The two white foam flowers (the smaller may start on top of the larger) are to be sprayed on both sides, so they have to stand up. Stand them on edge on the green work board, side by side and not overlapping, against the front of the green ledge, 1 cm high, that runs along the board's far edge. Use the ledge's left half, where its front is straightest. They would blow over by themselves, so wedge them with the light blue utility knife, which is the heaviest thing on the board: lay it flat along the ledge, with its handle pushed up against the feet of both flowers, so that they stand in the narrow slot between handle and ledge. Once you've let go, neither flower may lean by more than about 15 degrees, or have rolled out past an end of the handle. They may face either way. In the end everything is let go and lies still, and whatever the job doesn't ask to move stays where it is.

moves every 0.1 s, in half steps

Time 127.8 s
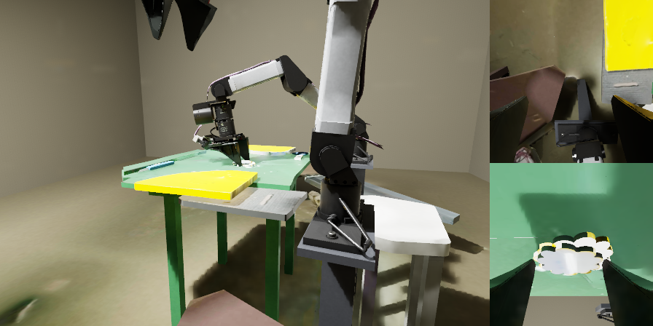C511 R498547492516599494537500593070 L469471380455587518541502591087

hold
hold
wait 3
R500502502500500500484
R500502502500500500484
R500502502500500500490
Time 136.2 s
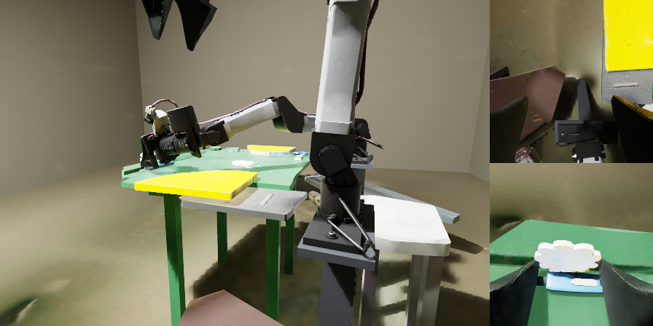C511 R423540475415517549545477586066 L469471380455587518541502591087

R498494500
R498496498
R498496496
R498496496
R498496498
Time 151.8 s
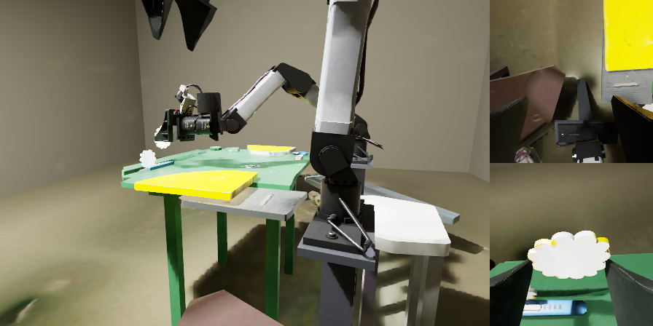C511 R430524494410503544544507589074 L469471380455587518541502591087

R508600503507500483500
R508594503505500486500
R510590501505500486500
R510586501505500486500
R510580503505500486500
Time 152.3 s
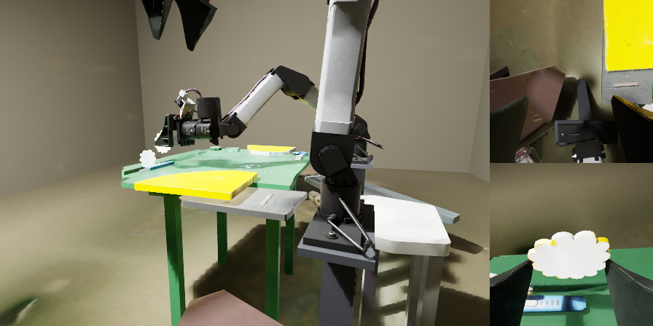C511 R431527494410504544544506589074 L469471380455587518541502591087

R510578503505500486500
R510578503505500486500
R510578503505500486500
R510578503505500486500
R508568503505500488500
R506540502503500492500
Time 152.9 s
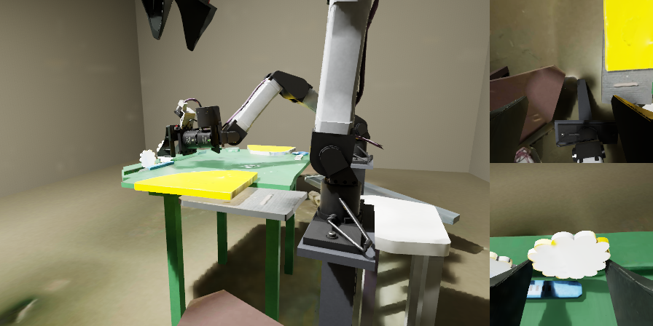C511 R432537494411508544544501590074 L469471380455587518541502591087

R502510500
R500496500
hold
hold
R500496500
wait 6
R500496500500500500514
R500496500500500500508
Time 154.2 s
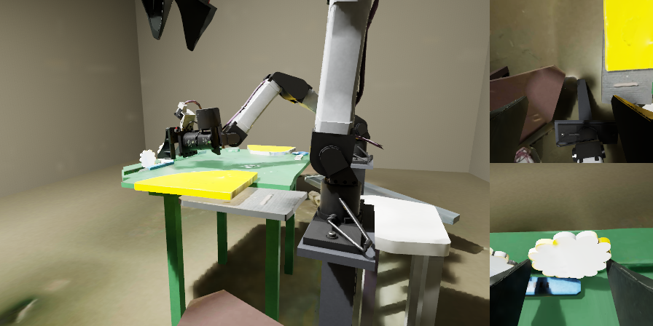C511 R432537494411509544544501590081 L469471380455587518541502591087

R498496500
R498496500
R498496500
R498496498
R498496498
R496478498498500504505
R496458498497500508505
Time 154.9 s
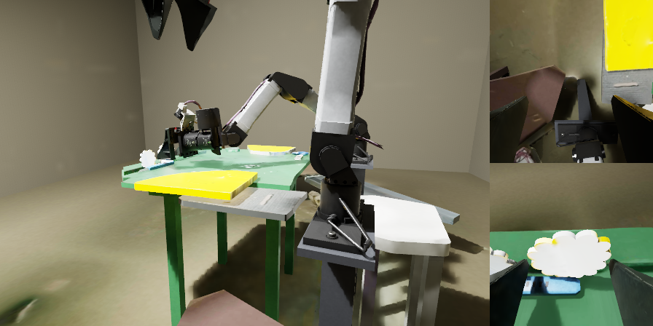C511 R432538494411509544545500590085 L469471380455587518541502591087

R494450498497500510500
R494440500497500512500
R504436496495502512500
R512434493495502512500
R521434480491502509500
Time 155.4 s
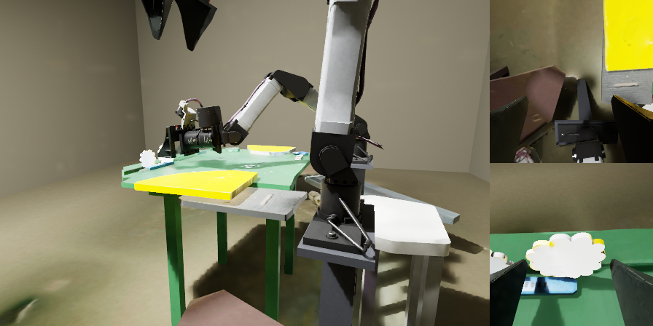C511 R433536495411509545545500589086 L469471380455587518541502591087

R523438466488502507500
R522462440486500497493
R516486427485498489493
R508494425483498485488
R497480430481498489492
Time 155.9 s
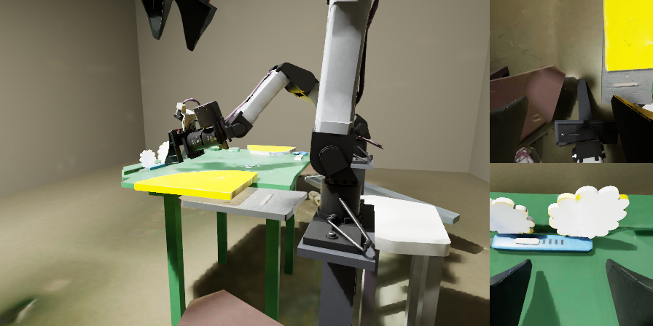C511 R440541485414526544544494590075 L469471380455587518541502591087

R482472451480502500483
R480488469482502499487
R481510483484504497493
R483534489487502491500
R485544493489502491500
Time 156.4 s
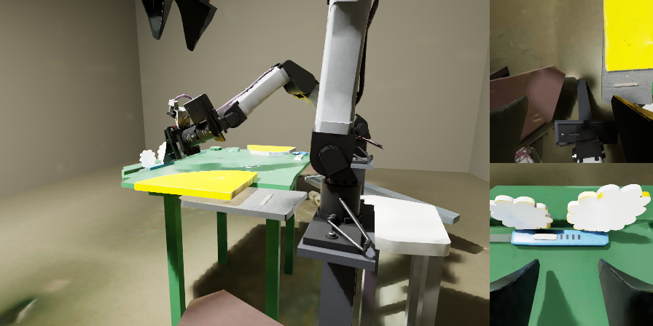C511 R439541481418536544545495589061 L469471380455587518541502591087

R487542493491500493500
R485524491492500499500
R485512491492500503500
R489512493492500503500
R490512495494500502500
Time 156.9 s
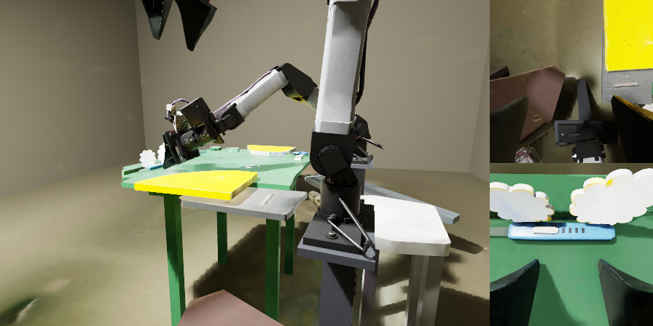C511 R438544480419539544545495589061 L469471380455587518541502591087

R490512495494498502500
R490512495494498502500
R494512494
R496510498
R498510498
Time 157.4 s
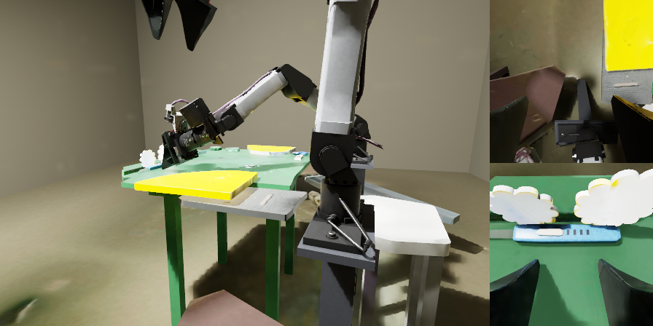C511 R437544479418538542545498589061 L469471380455587518541502591087

R500510500
R500508500
R502508502
R502508502
R502508502
R502508504
R502508502
R502508502
R502508502
R502508502
R502508502
R500510504
R496512506
R492514507502500496500
R493514509
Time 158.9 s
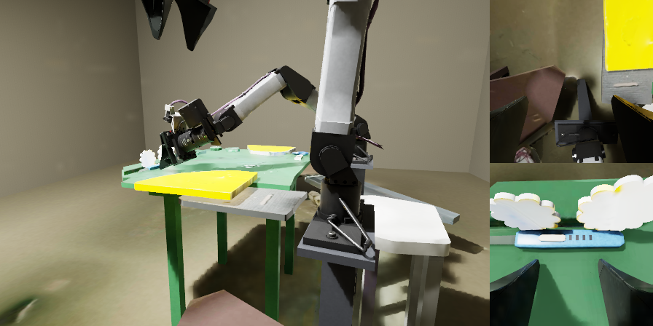C511 R435544480418538542545499589061 L469471380455587518541502591087

R491514511502500494500
R491514511502500494500
R491514511
R491514511
R491512511
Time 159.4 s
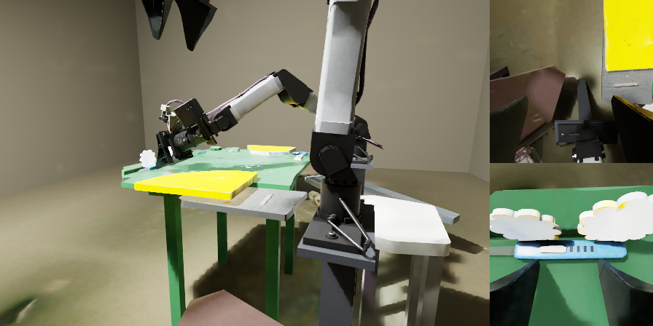C511 R432544481418538543546499589061 L469471380455587518541502591087

R491512511502498498500
R495512508
R499512508
R499512508
R499512508
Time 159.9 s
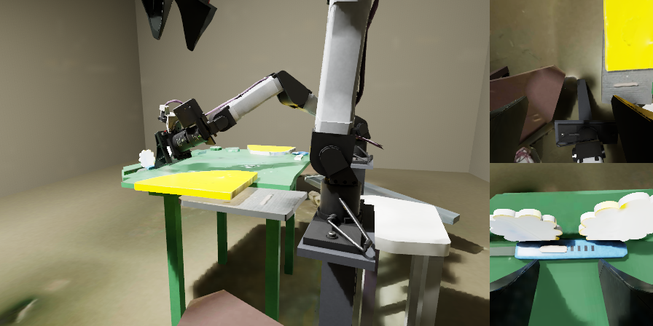C511 R431544481417538542545499589061 L469471380455587518541502591087

R501512508
R501512508
R501512508
R501512508
R501512508
R503512508
R501512508
R503512508
R503512508
R506494506500502500500
R512478501500504502500
R530466494
R547454486
R568422473500504500515
R579390462500504502515
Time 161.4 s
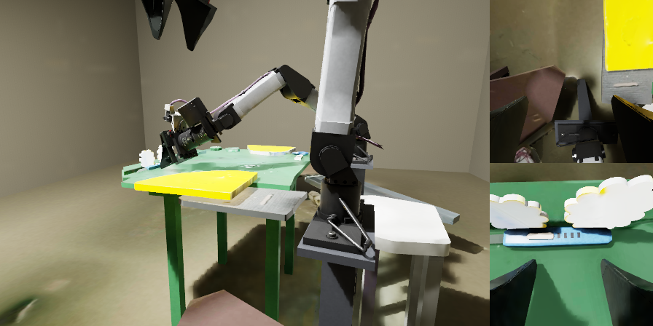C511 R438544482420541543546496589071 L469471380455587518541502591087

R574372450498502506521
R560354443495500514513
R539364457495502518507
R526382472495504518500
R517404485495506518500
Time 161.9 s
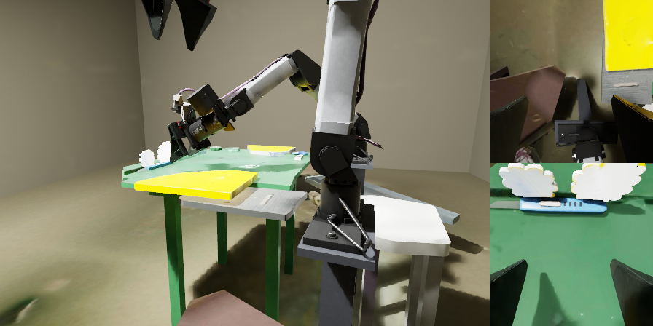C511 R447537475421544542543493590087 L469471380455587518541502591087

R513416489495506516500
R509412487495506518500
R505406486495504518500
R505406486495504518500
R505406486495504518500
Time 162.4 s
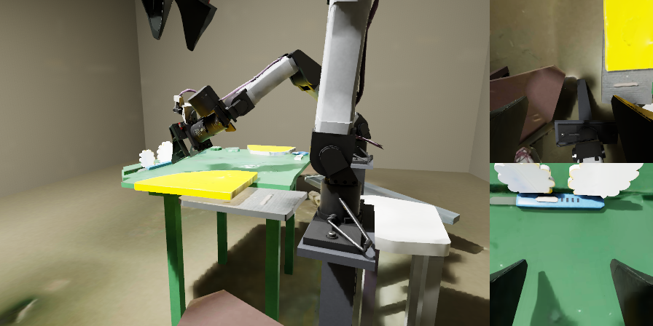C511 R449537475421544542544492590087 L469471380455587518541502591087

R503410488495504518500
R501424492495504516500
R500450498497502510500
R500478502
hold
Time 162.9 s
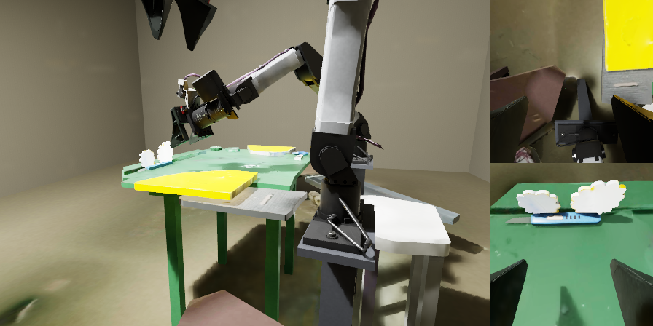C511 R449526474419539543546497589087 L469471380455587518541502591087

R500506500
hold
hold
hold
hold
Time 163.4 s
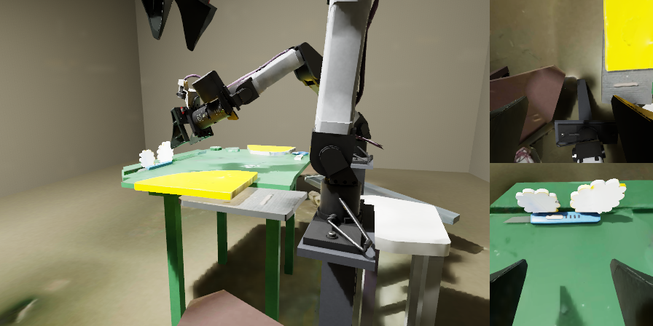C511 R449526474419539543546497589087 L469471380455587518541502591087

hold
hold
hold
hold
hold
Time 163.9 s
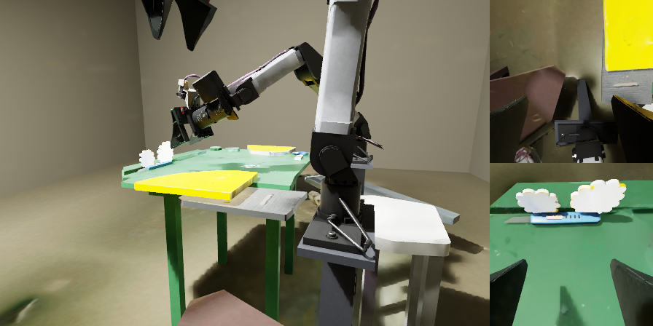C511 R449526474418539543546497589087 L469471380455587518541502591087

hold
hold
hold
hold
hold
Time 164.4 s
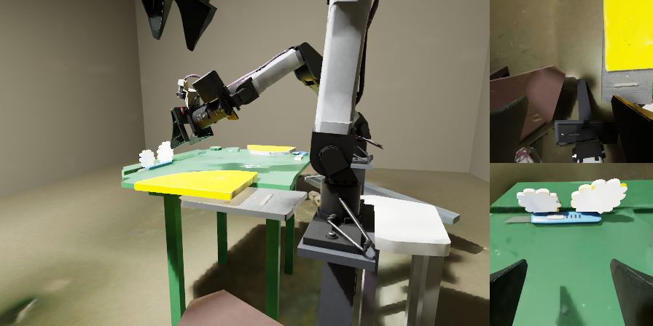C511 R449526474418539543545497589087 L469471380455587518541502591087

done
